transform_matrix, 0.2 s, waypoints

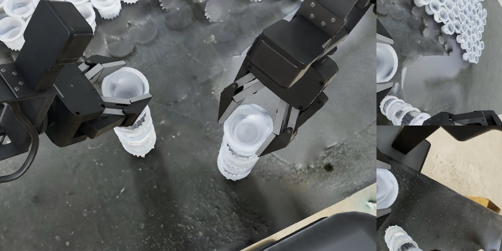R 274 -109 258, -24 59 -77, 92 38 0, 52. L 390 -1 250, 16 -75 -65, -98 -22 0, 51. Camera 162 21 753, 28 -13 -95, -42 -91 0
right matrix: -0.295 0.924 -0.242 0.274 0.714 0.382 0.586 -0.109 0.634 0.000 -0.773 0.258; gripper: 0.052
left matrix: 0.143 -0.976 0.164 0.390 -0.629 -0.218 -0.746 -0.001 0.764 0.003 -0.645 0.250; gripper: 0.051

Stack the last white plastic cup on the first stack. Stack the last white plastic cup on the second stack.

right matrix: -0.278 0.928 -0.250 0.276 0.688 0.374 0.622 -0.111 0.670 0.001 -0.742 0.255; gripper: 0.045
left matrix: 0.137 -0.976 0.170 0.389 -0.602 -0.218 -0.768 0.002 0.787 0.002 -0.617 0.246; gripper: 0.045
